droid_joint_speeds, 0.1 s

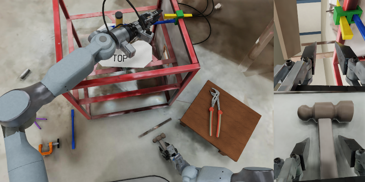R joints -64 29 -52 89 48 21 26, 207 -265 16, 61 26 -75, 42 -91 2, 48. L joints -28 -76 67 -64 2 -8 0, 720 -235 657, 52 -85 -9, 0 11 -99, 29. Camera 170 -26 1297, 32 -9 -94, -14 -99 5

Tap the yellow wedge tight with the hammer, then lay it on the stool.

[0.00, 0.01, 0.00, -0.01, 0.00, 0.00, 0.00, 0.52, 0.00, 0.00, 0.00, 0.00, 0.00, 0.00, 0.00, 0.70]
